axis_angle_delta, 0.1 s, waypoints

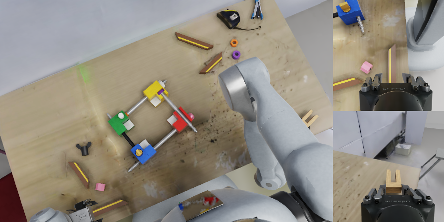R 140 -508 36, 31 -81 -50, -94 -35 -2, 36. L 164 280 73, -1 -26 -97, -100 5 0, 49. Camera 145 41 1239, 20 -9 -98, -42 -91 0

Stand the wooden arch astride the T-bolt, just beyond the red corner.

right position: 0.9 2.3 2.5; rotation: 0.77 -0.61 -0.19 6.9; gripper: 0.0
left position: 0.0 -0.1 0.0; rotation: -0.65 -0.67 -0.35 0.1; gripper: 4.9
